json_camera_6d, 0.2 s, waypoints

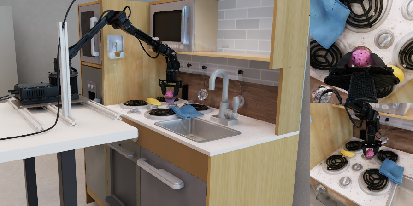R 62 -41 1365, -2 98 21, -94 -9 32, 36. Camera 311, 0 -98 -21
{"arm": {"position": [0.062, -0.041, 1.365], "rotation": [-0.331, 0.190, -0.924, -0.943, -0.085, 0.321], "gripper": 0.036}}

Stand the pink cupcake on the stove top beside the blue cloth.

{"arm": {"position": [0.065, -0.039, 1.362], "rotation": [-0.345, 0.178, -0.922, -0.938, -0.086, 0.335], "gripper": 0.030}}
